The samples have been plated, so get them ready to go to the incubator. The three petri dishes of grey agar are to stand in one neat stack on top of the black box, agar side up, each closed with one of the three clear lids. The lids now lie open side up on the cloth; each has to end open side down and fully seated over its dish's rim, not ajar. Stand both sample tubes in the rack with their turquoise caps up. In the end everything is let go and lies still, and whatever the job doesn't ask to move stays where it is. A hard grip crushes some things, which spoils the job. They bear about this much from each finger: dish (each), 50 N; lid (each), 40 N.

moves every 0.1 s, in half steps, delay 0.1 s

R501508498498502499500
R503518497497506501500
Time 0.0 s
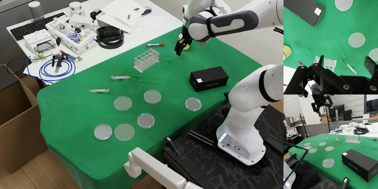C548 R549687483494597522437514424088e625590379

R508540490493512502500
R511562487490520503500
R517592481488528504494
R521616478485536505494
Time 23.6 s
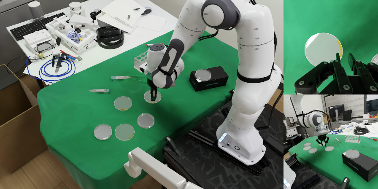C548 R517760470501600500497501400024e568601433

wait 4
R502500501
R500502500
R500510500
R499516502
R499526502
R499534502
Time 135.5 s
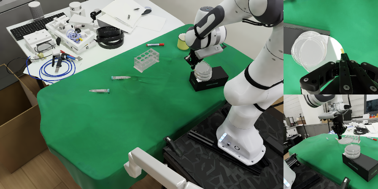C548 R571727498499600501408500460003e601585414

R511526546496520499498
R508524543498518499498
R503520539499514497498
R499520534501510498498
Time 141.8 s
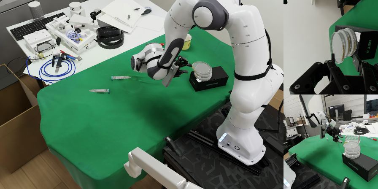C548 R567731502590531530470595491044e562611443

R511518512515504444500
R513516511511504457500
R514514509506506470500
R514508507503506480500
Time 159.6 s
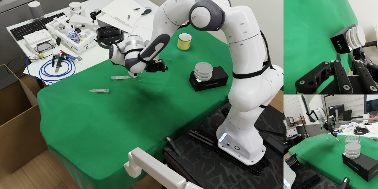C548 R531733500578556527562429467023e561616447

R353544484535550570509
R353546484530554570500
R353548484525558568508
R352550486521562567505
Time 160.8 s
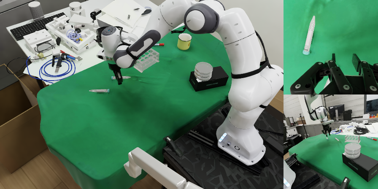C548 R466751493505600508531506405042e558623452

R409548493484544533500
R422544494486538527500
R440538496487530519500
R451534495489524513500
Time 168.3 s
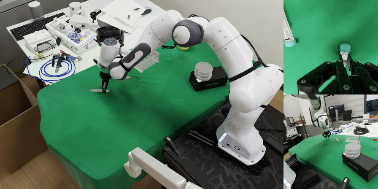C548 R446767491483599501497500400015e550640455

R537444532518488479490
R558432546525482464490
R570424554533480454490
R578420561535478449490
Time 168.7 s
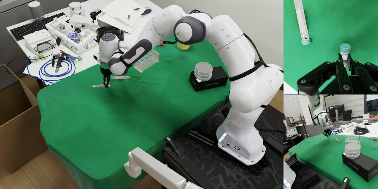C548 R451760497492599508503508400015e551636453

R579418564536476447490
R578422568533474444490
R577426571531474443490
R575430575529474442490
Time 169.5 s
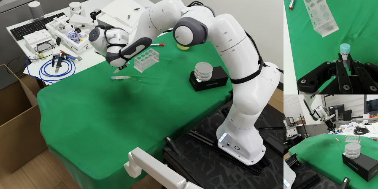C548 R478739517538583541535529411015e547627443

R565444576518480436490
R565452576517482434490
R564458578515484433490
R562466577513486433490
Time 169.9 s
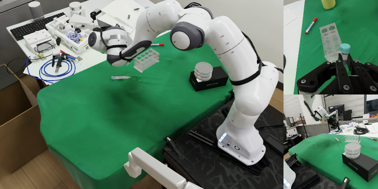C548 R493728531559560554552523418015e544630441

R562470577513490433490
R555482572512492436490
R549492566510494440490
R531506551507496450490
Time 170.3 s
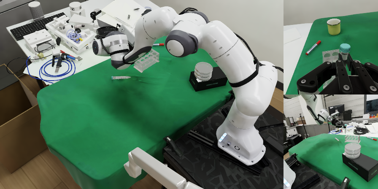C548 R507724543571536560561511421015e541637442

R518514538505496455490
R502514524504498465490
R492510516504498472490
R483502507503500480490
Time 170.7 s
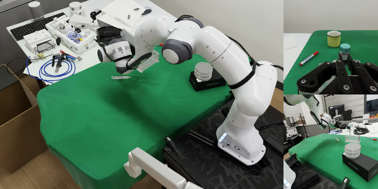C548 R513727548575523561562504422015e539645444

R477498500501500485490
R473494497501500490490
R474492495501500492490
R477494494500498494490
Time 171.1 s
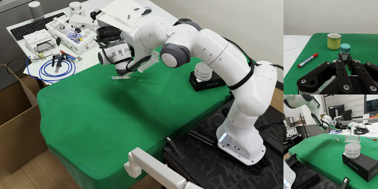C548 R513727549576519562562502422015e538649444

R477496492498498493490
R479496493
R482496496
R489496500
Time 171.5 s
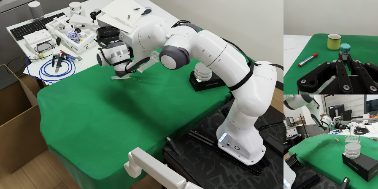C548 R511727548576517562563499423015e538651443

R494496504
R501498504
hold
R504502499
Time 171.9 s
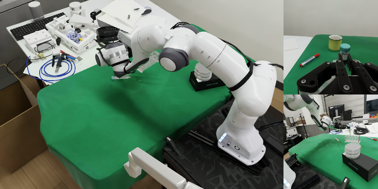C548 R510726549576516563564500423015e537652443

R503504497
R503504497
R503504497
R503504497
R503504497
R501504496
R501504496
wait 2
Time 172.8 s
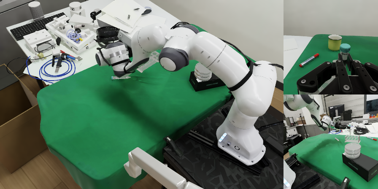C548 R510727549577517562563499422015e537652443

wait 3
R500502500
R500504500
R499512502
R497520501
R497528503
R496536505
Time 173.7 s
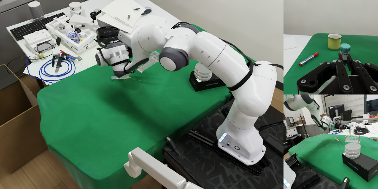C548 R510728548577518562563499422015e537653443

R495542509
R492546510
R490550511
R488552511
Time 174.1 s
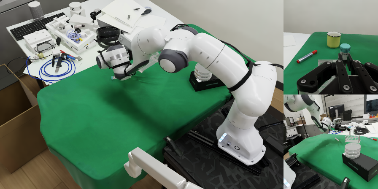C548 R511732548577517562563497422015e537655443

R490552509505500504490
R493552508504500506490
R497548508506500508490
R499542508505500510490
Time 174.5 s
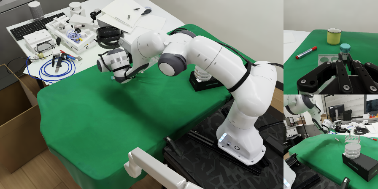C548 R511739548577518562563498422015e537660444

R497532508505500510490
R499528508505500510490
R500526506505500510490
R501528504503500510490
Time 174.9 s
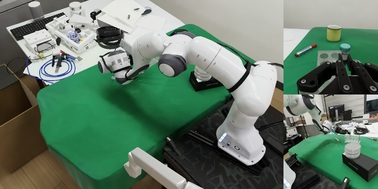C548 R512742548577520561563500422015e537661445

R501526503504500508490
R504526501504498508490
R504526501504498508490
R504520501504498506490
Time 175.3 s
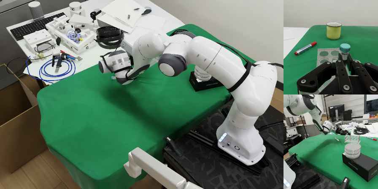C548 R512744548576522561562501422015e537661445

R504514501504498506490
R501510503
R501508503
R499506502
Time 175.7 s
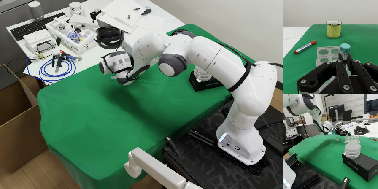C548 R513746548576522561562503422015e537661445

R499506502
R499506502
R499506502
R499506502
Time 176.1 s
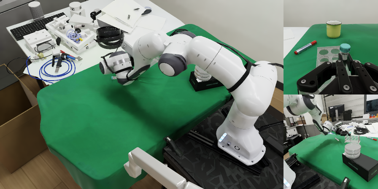C548 R513746548576522561562504422015e537661445

R499504502
R499504502
R499504502
R499504502
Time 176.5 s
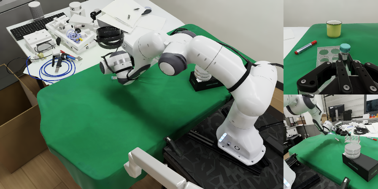C548 R513746548575523562562505422015e537660445

R499504502
R499504502
R499504502501500498525
R499504502501500498525
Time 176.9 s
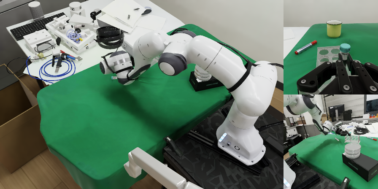C548 R513746548575523562563505422015e537660445

R499504502501500498525
R499496502501502498516
R499488504501502498506
R496484505
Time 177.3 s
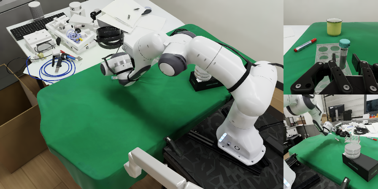C548 R513748548575523562563504423041e537661445

R496484505
R497486503
R500490500
R503494499
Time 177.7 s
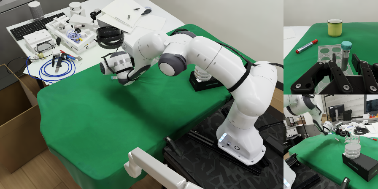C548 R512747549575523562563506422040e537661445

hold
hold
R491500490
R479498482497500501500
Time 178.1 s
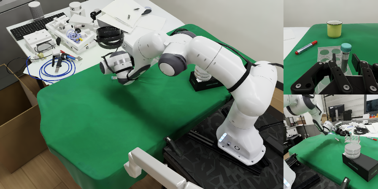C548 R513746548575523562563505422040e537661445

R456498468493504519500
R437496455488508534500
R419500442482514551500
R410500437477518564500
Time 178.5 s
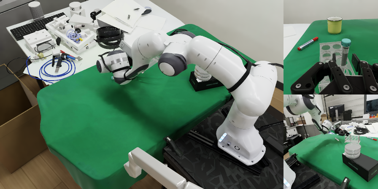C548 R507746545574530560561507421040e537660445

R403506438475522572500
R404514441474524574500
R404522443473528571500
R402530442473530571500
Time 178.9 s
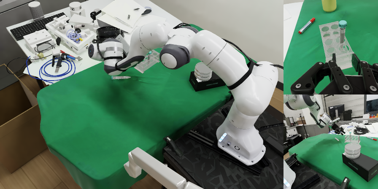C548 R492746536565559548550513415040e539653446

R397536443472532568500
R395540442470534566500
R395542444469536565500
R392544445469536563500
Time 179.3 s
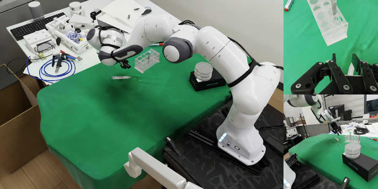C548 R479750528548583528533512406040e542652450

R401548455471536558500
R410550460474534550500
R430544469478528539500
R443538476483522530500
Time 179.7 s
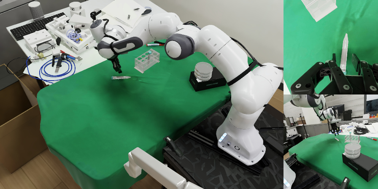C548 R466756521526596507515503401040e545654454

R457526483491516520500
R468516489495512513500
R474510491499508510500
R478508490499508508500
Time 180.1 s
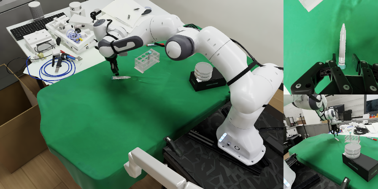C548 R463758520521598502511500401040e545657455

R480506491500506506500
R482508491500506506500
R486506493500506506500
R491506497
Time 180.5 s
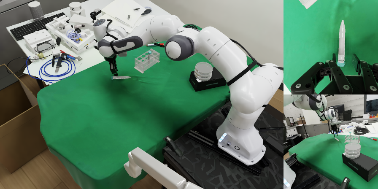C548 R461758519518598501509500400040e545657455

R497504497
hold
hold
hold
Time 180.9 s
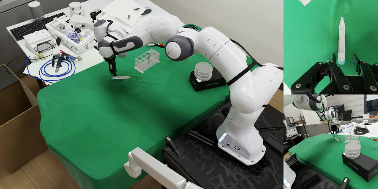C548 R460760519517599501507500400040e545658455

hold
R503498499
R503498499
R503498499
R503498499
R504496501
R504496501
R504496501
R504498501
R504502501
R504510501501498498500
R504520501
R504528501
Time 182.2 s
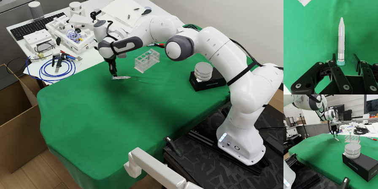C548 R461760519517598501508500400040e545657455

R503536503500496500500
R501542504
R501544504
R498540506
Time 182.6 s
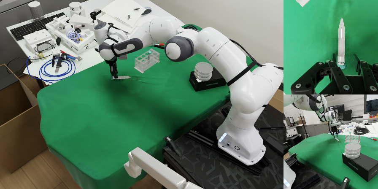C548 R462763519518598501508500400040e545658455

R497532508500494500500
R495522507
R493514508
R490510509501494503500
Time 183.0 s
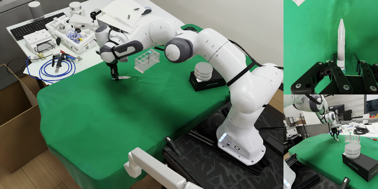C548 R463767518519598501508499400040e545660456

R490508511501494503500
R492510510
R492508510
R492506510
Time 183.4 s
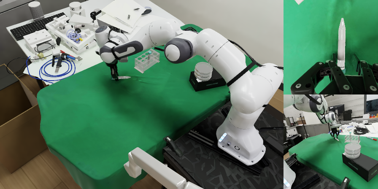C548 R463768518518598501509499400040e545661455

R493502508
R496500505
hold
hold
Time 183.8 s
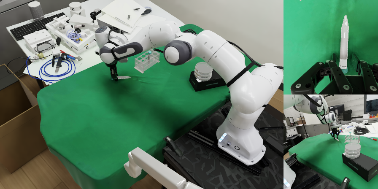C548 R461768519517599501510499401040e545663455

R504496501
R504498499
R504498499
R504498499
R504498499
R504498499
R505498498
R503498497
R503498497501502498460
R503498497501502498460
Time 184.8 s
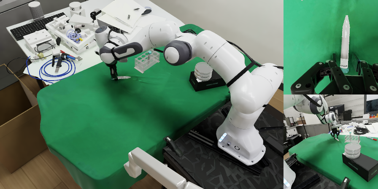C548 R461768520517599502511500401037e545663455

R503498497501502498464
R503498497501502498473
R503498497500502500484
R501498496500502500485
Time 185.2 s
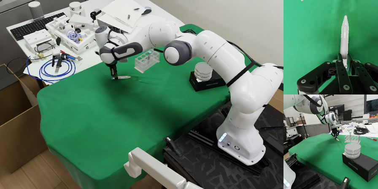C548 R461768520517598502511500401015e545663455

R501498496500502500485
R501498496500502500485
hold
hold
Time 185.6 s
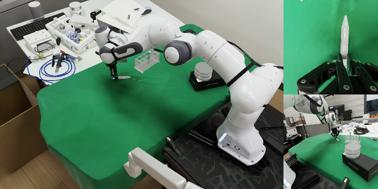C548 R462768520518598502510500401015e545663455

hold
hold
R502486505502502501490
R504474508503504499490
